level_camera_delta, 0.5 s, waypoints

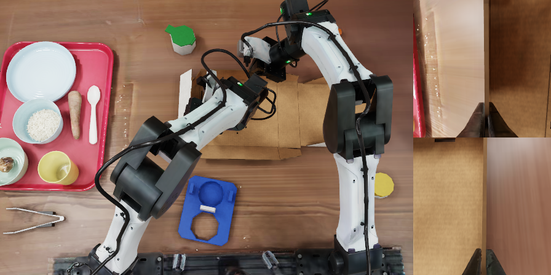R 111 862 436, -57 82 -3, 3 5 100, 2. L -53 846 310, -59 76 29, 79 62 -2, 2. Camera 905, -1 96 29, 100 1 0

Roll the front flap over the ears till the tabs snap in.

R501501500499500499498 L502487498501501483519
